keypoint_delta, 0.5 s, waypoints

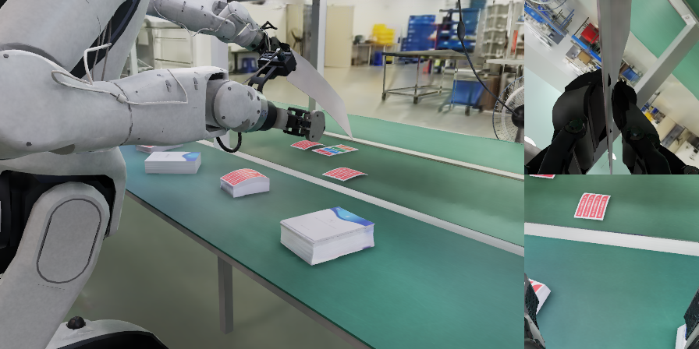R 76 174 880, 62 27 73, 76 1 -65, 120. L 96 96 1419, 76 53 39, -65 65 39, 2. Camera 370, 0 31 95, 100 0 0

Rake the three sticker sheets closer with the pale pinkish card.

L476561461480499526476505533
